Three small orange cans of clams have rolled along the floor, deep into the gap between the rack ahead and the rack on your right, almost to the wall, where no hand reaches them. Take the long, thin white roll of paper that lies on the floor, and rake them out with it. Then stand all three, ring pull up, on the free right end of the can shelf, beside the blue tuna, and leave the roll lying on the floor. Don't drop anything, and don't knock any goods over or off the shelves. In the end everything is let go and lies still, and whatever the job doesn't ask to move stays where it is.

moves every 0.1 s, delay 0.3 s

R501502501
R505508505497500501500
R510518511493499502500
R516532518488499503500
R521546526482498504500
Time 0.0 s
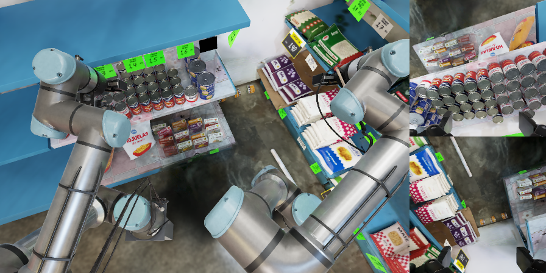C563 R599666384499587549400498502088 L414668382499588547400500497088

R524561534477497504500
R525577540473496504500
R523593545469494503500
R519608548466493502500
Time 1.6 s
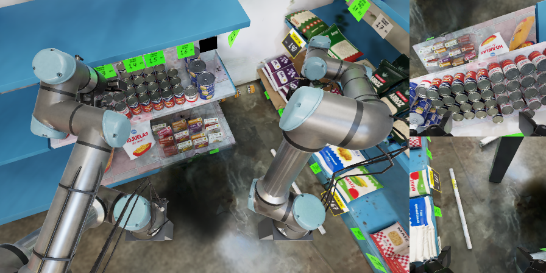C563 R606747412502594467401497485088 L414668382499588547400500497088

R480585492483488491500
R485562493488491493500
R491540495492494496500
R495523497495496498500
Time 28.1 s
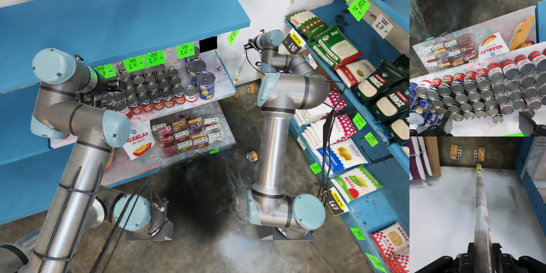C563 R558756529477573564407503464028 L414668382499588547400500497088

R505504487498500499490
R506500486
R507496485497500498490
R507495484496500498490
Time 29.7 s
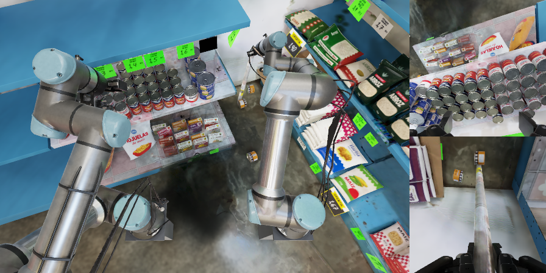C563 R563758514481581556407503464028 L414668382499588547400500497088

R510497476495501497490
R509497476495500497490
R509498476494500498490
R510498476494500498490
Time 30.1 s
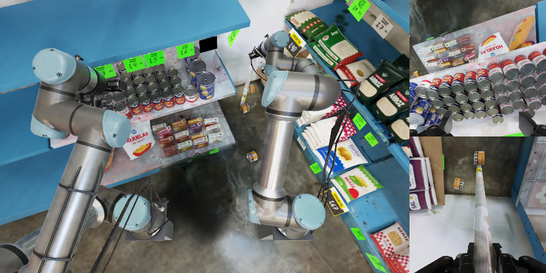C563 R565757509483583552407503464028 L414668382499588547400500497088

R510498476494500498490
R510498476494501498490
R510499476494501498490
R510500476494501498490
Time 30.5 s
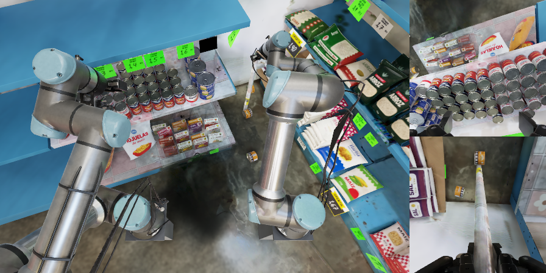C563 R567757503484586548407503464028 L414668382499588547400500497088

R510500476494500498490
R509500476495500497490
R509501476495500497490
R509501476495500497490
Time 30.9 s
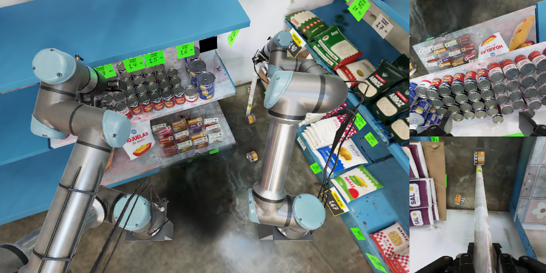C563 R569757497486589544407503464028 L414668382499588547400500497088

R510501476495501498490
R510501476494501498490
R510502476494501498490
R510502476494501498490
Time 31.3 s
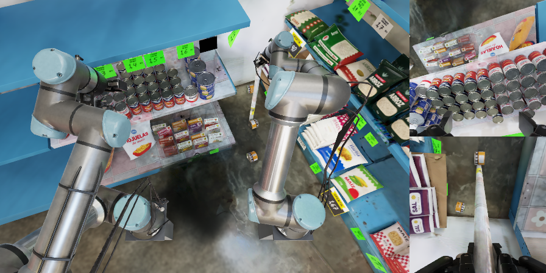C563 R571758492488591540407504464028 L414668382499588547400500497088

R510503476495500498490
R510503476495500498490
R509503476495500498490
R509504477495500498490
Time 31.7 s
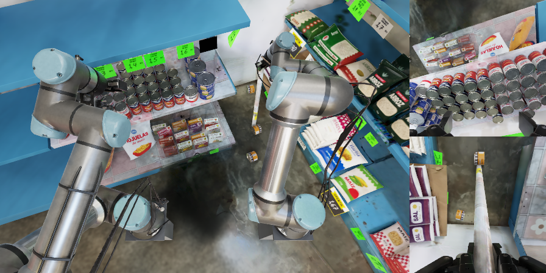C563 R573758486490593536407503464028 L414668382499588547400500497088

R509504477494500497490
R510504477494501497490
R510505476494501497490
R510505476495501498490
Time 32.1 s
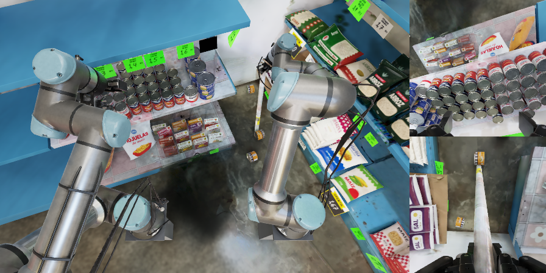C563 R575759481491594532407503464028 L414668382499588547400500497088

R510505476495500498490
R509505477495500498490
R509505478495500498490
R508505479495500498490
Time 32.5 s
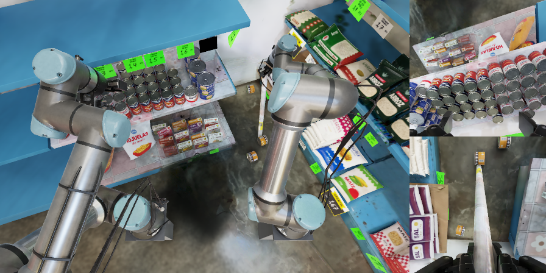C563 R577760476493596528407504464028 L414668382499588547400500497088

R508505481496500498490
R507504483496501498490
R506503486497501499490
R505502488
